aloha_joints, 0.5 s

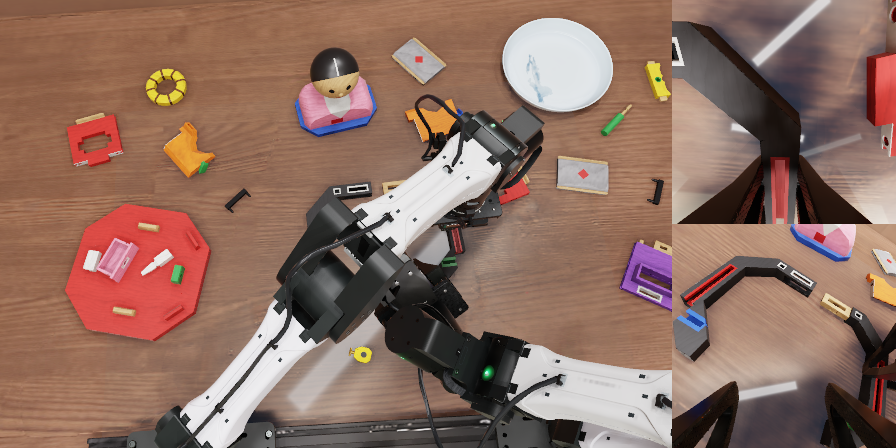R joints 62 77 18 10 33 11, 218 -39 56, 77 24 -59, 48 -83 29, 59. L joints -51 148 130 -73 -1 -55, 316 -131 14, -1 0 -100, 7 -100 0, 20. Camera 30 52 850, 33 0 -94, -6 -100 -2
[-0.890, 2.577, 2.263, -1.270, -0.019, -0.958, 0.22, 1.088, 1.351, 0.322, 0.171, 0.570, 0.200, 0.63]

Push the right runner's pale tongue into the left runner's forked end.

[-0.863, 2.499, 2.128, -1.220, -0.020, -0.946, 0.38, 1.088, 1.351, 0.322, 0.171, 0.570, 0.200, 0.64]
